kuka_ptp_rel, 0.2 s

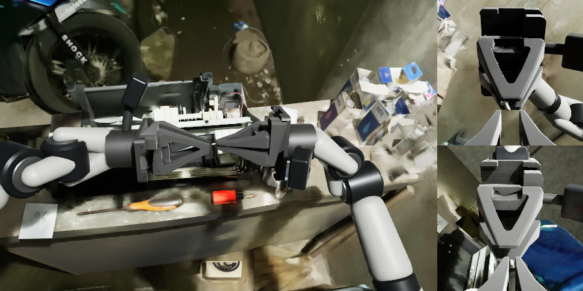R joints -2 25 -5 -109 12 -38 -75, 439 -19 277, 0 100 0, 64 0 77, 4. L joints -46 55 -55 -100 85 18 -57, 437 15 274, -1 -100 0, -76 1 65, 12. Camera 212 35 713, 46 -9 -88, -7 -100 7

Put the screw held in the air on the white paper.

R: GRIP(0.0)
L: PTP_REL {A1 -0.19, A2 0.10, A3 0.09, A4 -0.18, A5 0.39, A6 0.20, A7 0.49}
L: GRIP(11.4)
